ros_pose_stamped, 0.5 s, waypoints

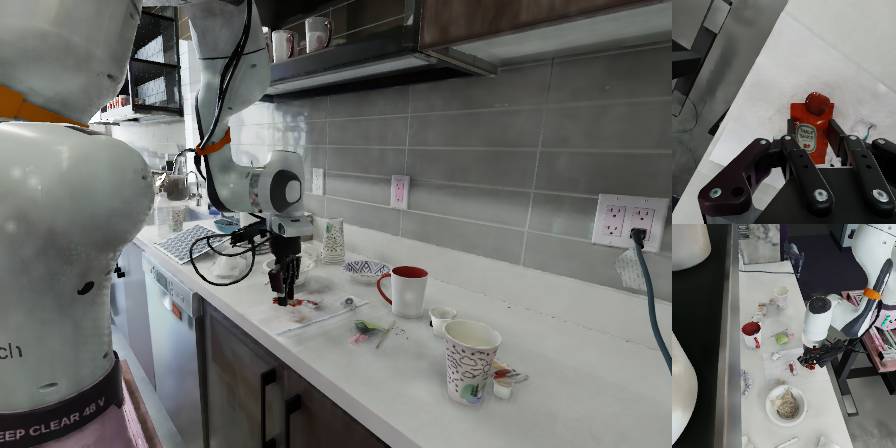R 435 256 42, 0 -1 -100, 82 57 -1, 37. Camera 15 -427 396, 63 75 -21, 77 -64 3
pose: {position: {x: 0.4351, y: 0.2558, z: 0.0422}, orientation: {x: 0.464, y: 0.886, z: -0.006, w: 0.001}}
gripper: {position: 0.0370}

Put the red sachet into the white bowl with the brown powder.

pose: {position: {x: 0.5228, y: 0.3851, z: 0.1070}, orientation: {x: 0.464, y: 0.886, z: -0.003, w: -0.001}}
gripper: {position: 0.0267}
